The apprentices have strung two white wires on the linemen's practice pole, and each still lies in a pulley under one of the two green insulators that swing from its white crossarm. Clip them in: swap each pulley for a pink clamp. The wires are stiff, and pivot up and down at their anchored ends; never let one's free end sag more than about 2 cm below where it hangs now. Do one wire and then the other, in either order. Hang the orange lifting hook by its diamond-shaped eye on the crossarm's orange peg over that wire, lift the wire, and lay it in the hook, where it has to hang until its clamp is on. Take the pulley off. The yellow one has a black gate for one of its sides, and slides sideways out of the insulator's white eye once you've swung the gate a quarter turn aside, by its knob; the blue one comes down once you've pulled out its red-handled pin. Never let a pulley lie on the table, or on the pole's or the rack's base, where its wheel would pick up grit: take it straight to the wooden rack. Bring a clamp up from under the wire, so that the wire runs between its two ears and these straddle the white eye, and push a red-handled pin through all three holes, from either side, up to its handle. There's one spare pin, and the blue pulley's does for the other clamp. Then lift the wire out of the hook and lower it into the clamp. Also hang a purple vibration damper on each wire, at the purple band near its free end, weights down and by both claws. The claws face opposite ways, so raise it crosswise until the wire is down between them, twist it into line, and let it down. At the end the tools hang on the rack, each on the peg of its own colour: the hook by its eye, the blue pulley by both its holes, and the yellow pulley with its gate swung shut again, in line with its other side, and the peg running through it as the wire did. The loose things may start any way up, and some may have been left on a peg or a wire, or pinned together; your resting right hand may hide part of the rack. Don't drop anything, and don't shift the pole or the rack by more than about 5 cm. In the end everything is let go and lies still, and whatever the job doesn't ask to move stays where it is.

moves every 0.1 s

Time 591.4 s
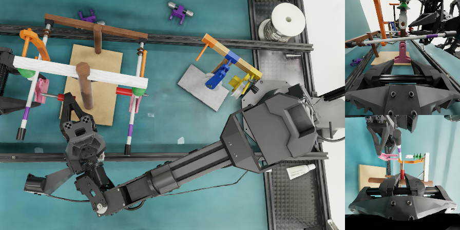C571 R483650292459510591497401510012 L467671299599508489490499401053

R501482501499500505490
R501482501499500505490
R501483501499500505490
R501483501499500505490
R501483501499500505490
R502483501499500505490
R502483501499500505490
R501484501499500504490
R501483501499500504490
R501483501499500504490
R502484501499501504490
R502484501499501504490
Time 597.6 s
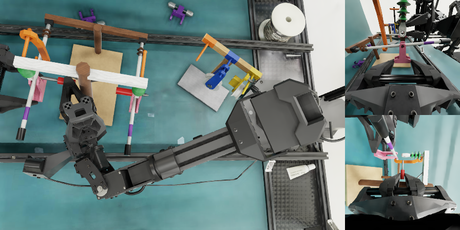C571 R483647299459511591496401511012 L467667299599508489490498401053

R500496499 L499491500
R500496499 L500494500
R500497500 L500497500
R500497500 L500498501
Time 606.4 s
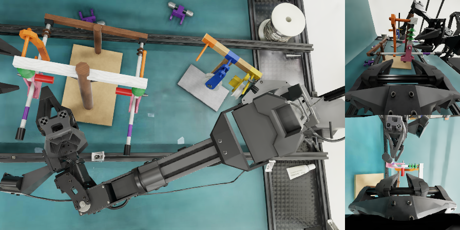C571 R474646290455510589496401510025 L459655306600508494495491401062

R499506461503488502500 L494493521490492503500
R497509462504487502500 L497495524489490504500
R497510467504488501500 L499495524492490504500
R498510462504487502500 L503494524492489504500
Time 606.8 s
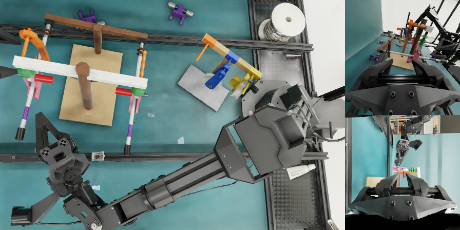C571 R472647279443506582498400506025 L458654313599513504507477403062

R497510458505485502500 L507493524491487503500
R498509463504487502500 L508493521493489502500
R494507476503490501500 L509494518491488502493
R489505490502493501500 L510493518488486502493
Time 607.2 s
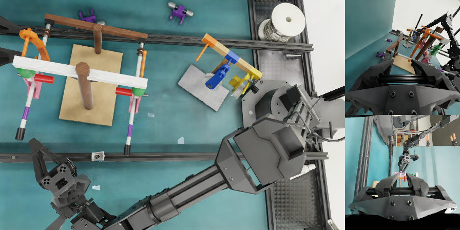C571 R470650268432501573499400501025 L460653320597518517522466408058

R492504498501496500500 L509493516486484502493
R495501501 L508493515486484503500
R498499502 L504493513486484503500
L500492511485484504500
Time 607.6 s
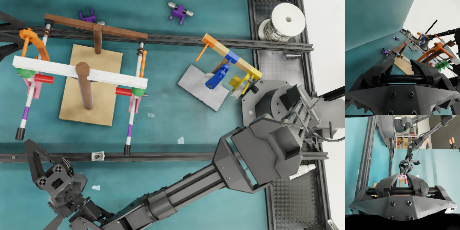C571 R468651268430501571498400500025 L462652325591527532541453422053

L497488510484485504494
L495484509483486504494
R500498499 L496476507483487504493
L497469504483489505500
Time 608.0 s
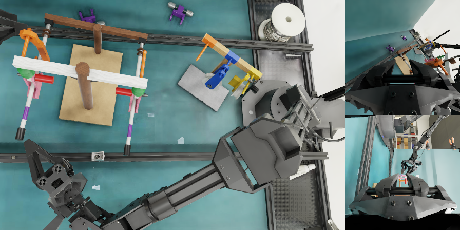C571 R468651268430501571499400500025 L459647328582541540557441443045

L500463497482491504500
L501459492481491503500
L503458484481493503500
L504459479482495503500
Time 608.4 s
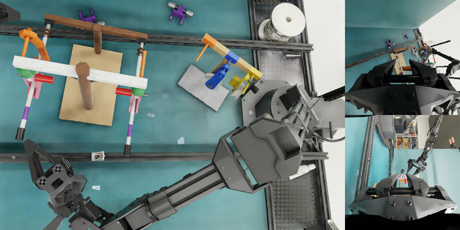C571 R468651268430501571499400501025 L459635324576554537565432466044

L504471485489498502500
L504475483487498502500
L504475479485497502500
L505478481488498501500
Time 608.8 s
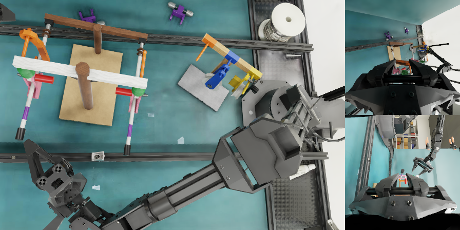C571 R468651268430501571499400501025 L459628317572563529569429482044

L504482481490499501500
L503485483490499501500
L503486483490499501500
L503488486492500501500
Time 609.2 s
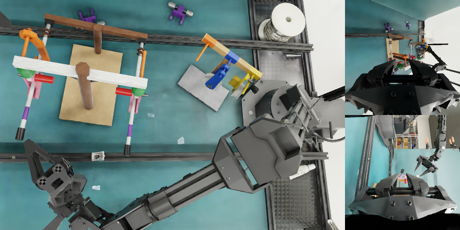C571 R468651268430501571499400501025 L459624311570567522570429493044

L506494493495500501500
L508498498
L509500499
L510501500
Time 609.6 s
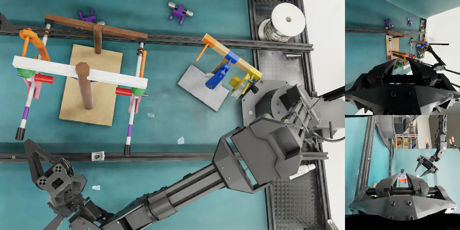C571 R468651268430501571499400501025 L460624310570569520571430496044

L510501500500501499500
L510502501
L507500501
L505500500
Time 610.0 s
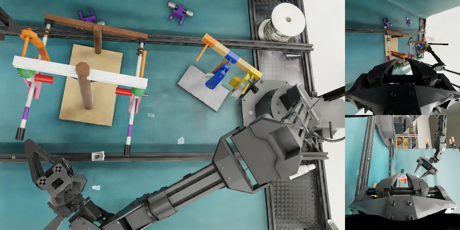C571 R468651268430501571499400501025 L463625310570568520570429497044

L503499500
L503499500
L503499500
L502499500
L502499500
L502498500
L502499500
L502499500
L502499500
L502499500
L502499500
L502499500
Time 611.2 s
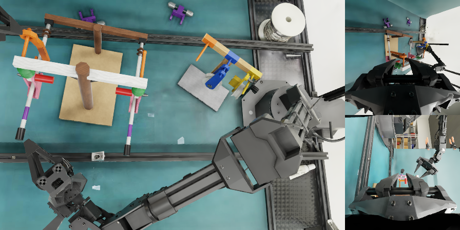C571 R468651268430501571499400501025 L463626310570569520570429497044

L502498500
L501498500
L501497500
L501498500
L501497500
L501498500
L501498500
L501498500
L501498500
L501498500
L501498500
L500498500
hold
R497500504 L506503502500501500500
R494500507 L510507503
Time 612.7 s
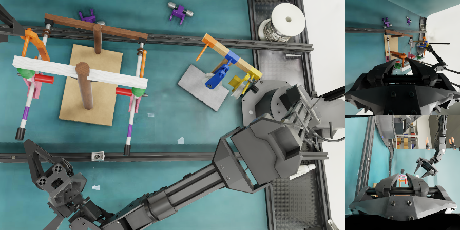C571 R467651268430501571499400501025 L464626310570569519571430495044

R492500508 L512508504501501500500
R492500510 L510507504
R495499507 L506504503
R495499505 L505503503
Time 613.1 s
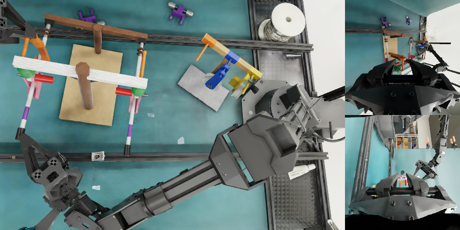C571 R465651270430501571499400501025 L468629311570569519571430494044

R494499504 L504504503
R493499506 L505504503
R493499508 L504505503
R493500508 L504504503
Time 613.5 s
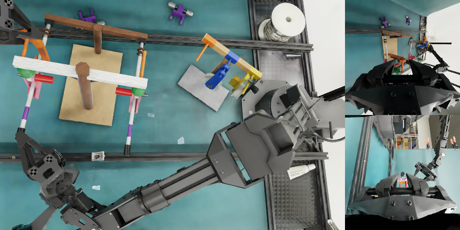C571 R464651272430501571499400501025 L469630311570569519571429494044

R495500506 L503504502
R497499503 L501502502
R498499501
hold
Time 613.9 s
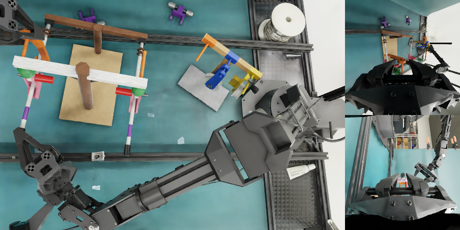C571 R463651273430501571500400501025 L470631311570569519571430494044

hold
hold
hold
hold
hold
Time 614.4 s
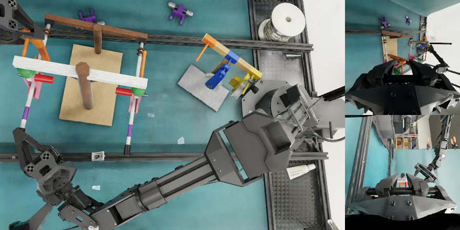C571 R463651273430501571499400501025 L470631312570569519571429494044

hold
hold
hold
R500496501 L499500500500501500471
R500493502 L499501500500501500471
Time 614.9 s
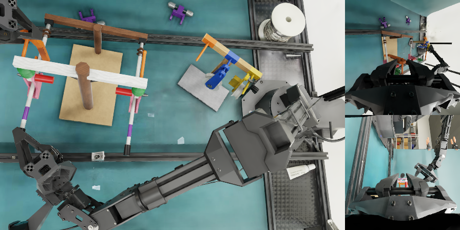C571 R462651273430501571499400500025 L470631312570569519571429494029

R499489502 L499501500500500500483
R500485502500500502500 L499501499500500500490
R500483502 L499501499500500500490
R501481502 L500500499500500500490
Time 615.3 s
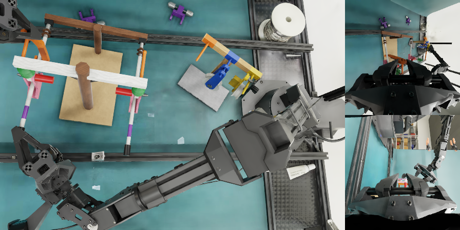C571 R462650274430501571498400499025 L470631312570569519571429494026

R501479503
R501476502
R501478502
R502481501
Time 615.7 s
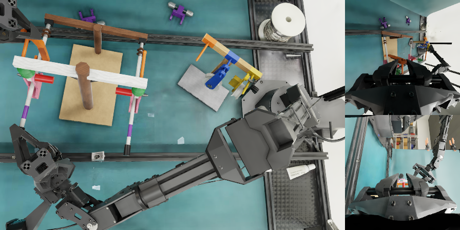C571 R462648274430500571498400499025 L470631312570569519571430494026

R502484501
R502485501
R502486501
R502486500
R502486501
R502486501
R502486501
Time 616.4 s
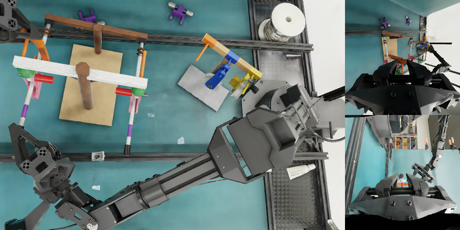C571 R462645274430500571499400499025 L470631312570569519571429494026

R501490500
R501495500
R501498500
R501497500
R501497500
R501497500
R501497500
R501498500
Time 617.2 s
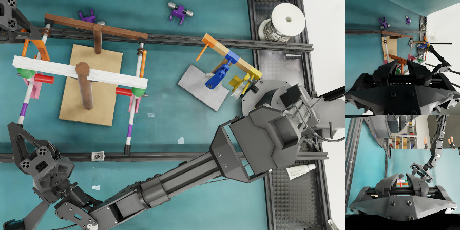C571 R462644274430500571500400500025 L470631312570569519571429494026

hold
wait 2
L500500500500500494490
L500500500500500488490
L500499500499500485490
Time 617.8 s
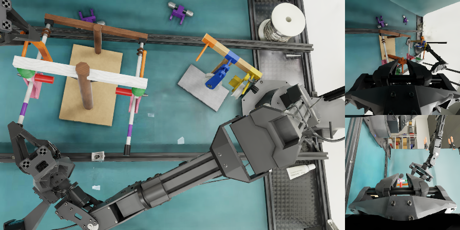C571 R462644274430500571500400500025 L470631311576562518564424493026

L501500502499500484490
L500498504499499490490
L499497505499498495490
R500509498 L499498504
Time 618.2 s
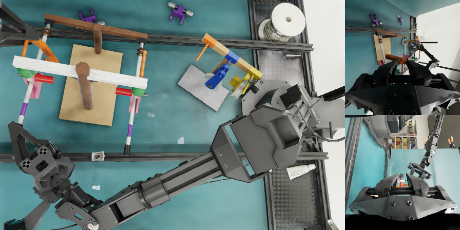C571 R462644274430500571500400500025 L470630311582554517556417494026

R500518498 L500498504
R500525496 L500499504
R500530496 L500499504
R500530496 L500499504
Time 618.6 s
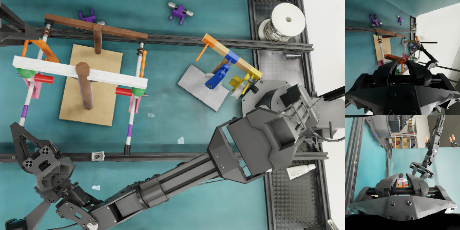C571 R462647275430500572502400501025 L470630311582554517555417495026

R500526495 L500499504
R500525495 L500499503
R500523495 L500499503
R500521494 L500499504
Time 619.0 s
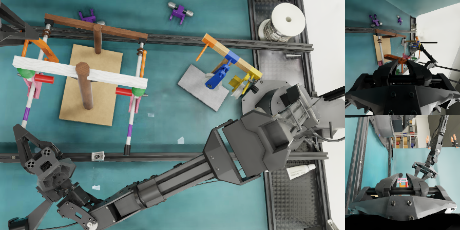C571 R462651275430500572501400501025 L470630311582554517555417494026

R501522494 L500499504
R501522494 L500499503
R500519495 L500499503
R500517495 L500499503
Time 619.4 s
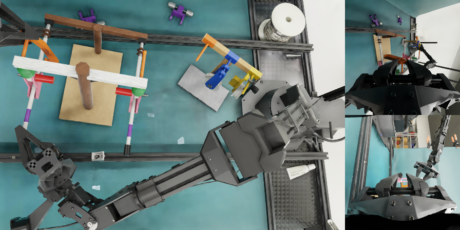C571 R463654275430500572501400501025 L470630311582554517555417494026

R500514495 L500499503
R500513495 L500499503
R500513495 L500499503
R500509495 L500499503
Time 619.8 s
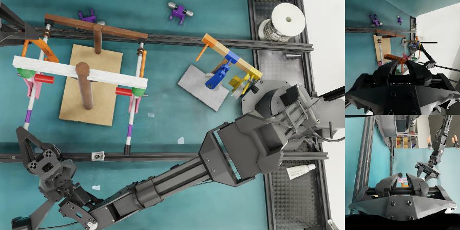C571 R463656274430500572501400501025 L470630311582554517555417494026

R500507496 L500499503
R500506496 L500499503
R500505495 L500499503
R500504497 L500499503
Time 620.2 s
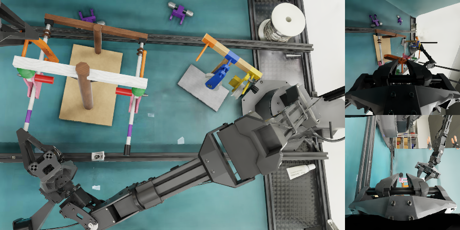C571 R463656274430500571500400500025 L470630311582554517555417494026

R500504498 L500499503
R500504498 L500499503
R500503498 L500499503
R500504498 L500499503
R499502498 L500499503
R499503499 L500499502
R499503499
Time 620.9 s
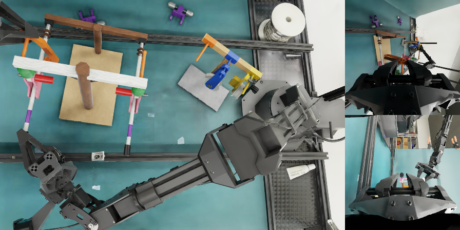C571 R463657273430500571500400500025 L470630312582554518555417494026

R500502499
hold
hold
hold
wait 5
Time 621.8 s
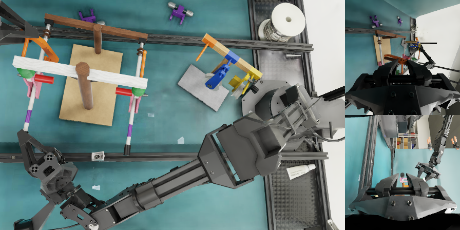C571 R463657273430500571500400500025 L470630312582554518555417495026

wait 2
R505500494 L500500506
R510500490 L501500509
R510500490 L501500510
R511500490 L501500508
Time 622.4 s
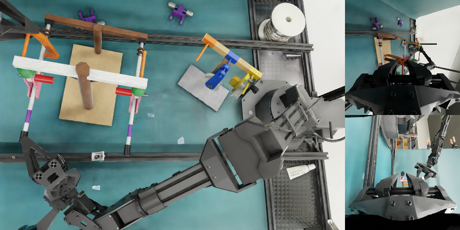C571 R465658270430499571501400500025 L470630314583553518555417494026

R510499493 L502499507
R510498496 L502498508
R509497496 L502498508
R507496498 L502497506
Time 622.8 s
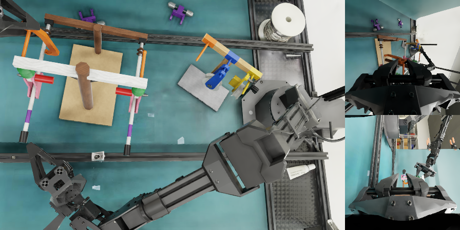C571 R467659267430500571500400499025 L470631316582554518555417495026

R505494500 L503497506499500499490
R503494502 L503497508
R502492503 L503497510
R502492502 L503497508
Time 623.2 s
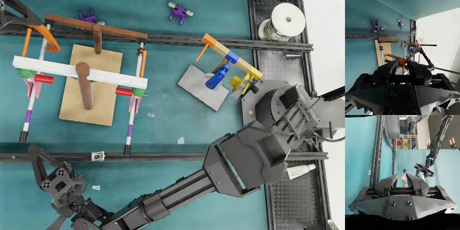C571 R468659267430500571500400499025 L470631319583554518555417496026

R502492502 L502496504
R502492502 L502496502
R502492502 L502496501
R502492502 L502496502
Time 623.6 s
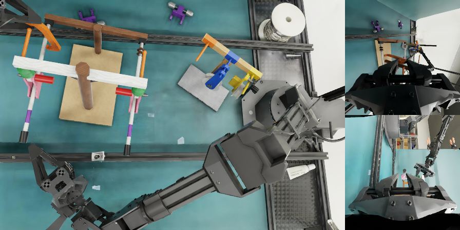C571 R468659267430500571500400499025 L470631319583554518555417496026

R501493503 L502496502
R501495501 L502496501
R500497501 L502496502
R500498501 L502496502
R500498501 L503496501
R500498501 L503496501
R500498501 L502497501
R500498501 L502496501
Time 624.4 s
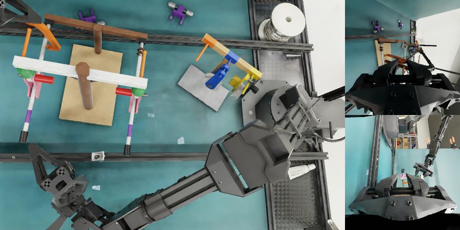C571 R468658267430500571500400500025 L470631319583554518555417496026

L502496501
L502496501
L502496501
L502496501
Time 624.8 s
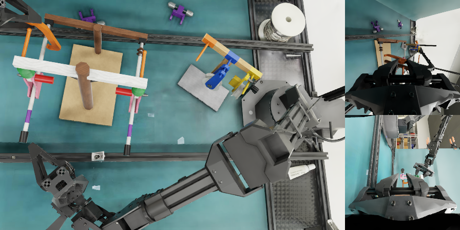C571 R468658267430500571500400500025 L470630319583553518555416496026

L502497501
L501499501
hold
hold
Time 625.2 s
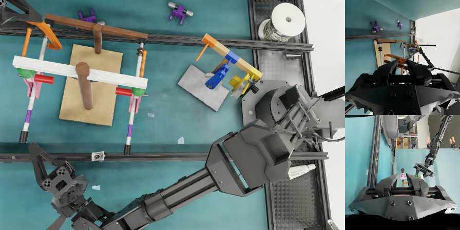C571 R468658267430500571500400500025 L471630319583553518555416496026

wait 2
R507487500502497495500 L506498505
R514474500504493490500 L512497511
R515469499505492490500 L514497512
R518472498505491490500 L521492514501503500490
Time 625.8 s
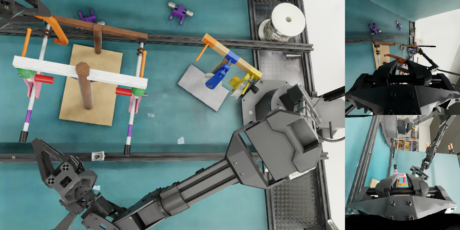C571 R472649269426504567491401496025 L475629323583553517555417495026

R521476498507490489500 L529488514501505500490
R522476497507489489500 L533486515501506501490
R526477498507489489505 L536487508498509502490
R529479499508488489505 L537490502495512503490
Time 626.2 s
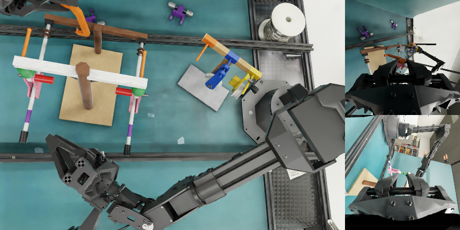C571 R481639269419510559479403487028 L487626327583555510556418490026

R527484499508489490500 L532492498495512503490
R528488501508489491500 L533494494496510502490
R530492502508488491500 L536495490497508501490
R531492502508488490500 L539495485498508500490
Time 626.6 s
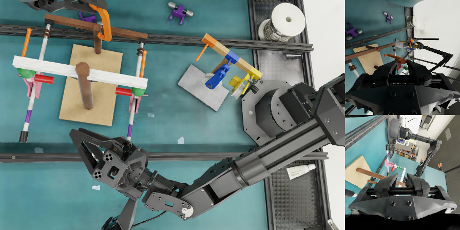C571 R492631271414514549472407476029 L499625326581558498558419487026

R533496503509488490505 L541495481499507499490
R534500504509488491505 L541496481501505499490
R535502503509488491500 L540496481501503498490
R536505504510487491500 L540497482501504499490
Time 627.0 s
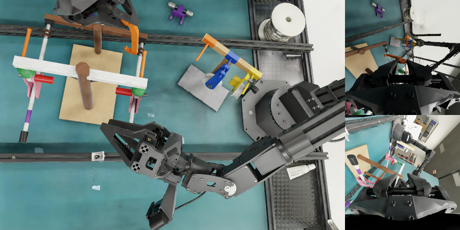C571 R504627274409518539468412464033 L513626320581559493557420484026

R537509504510487491500 L540498484501504499490
R536512505510487491500 L539498486501505500490
R536515504511487492500 L533502490499507503490
R536519504511487492500 L526505494497509506490
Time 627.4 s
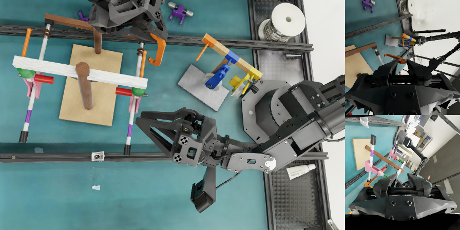C571 R518627277406521527468418452033 L526630317578562487559422480026

R537522504511487492500 L522507497496510507490
R522519500508491493500 L517512503496512509490
R508517497506495495500 L513516508495514510490
R500516495504498495500 L516518503498510507490
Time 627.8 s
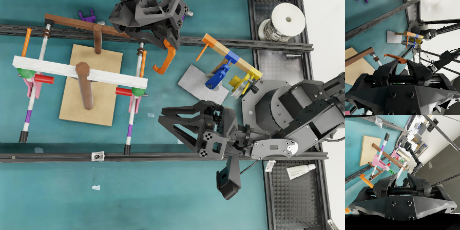C571 R527628279405523520470422445033 L534639318566570473565429474026

R498515495504499496500 L520515497501505502490
R497513494503499496500 L522510490503503499490
R497514495503499496500 L517503486503502499490
R497514495503499496500 L516496484504500497490
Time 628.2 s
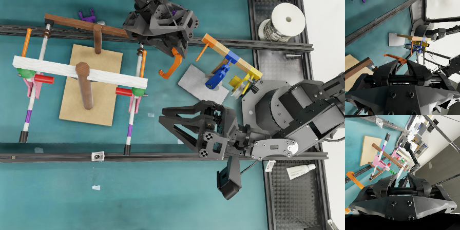C571 R527628279405523520470422445033 L540647317563573473567432470026

R497514495503499496500 L515492485504498495490
R497514495503499496500 L514490486504498494490
R497514495503499496500 L512489487503499494490
R497512496503499497500 L509490489502499496490
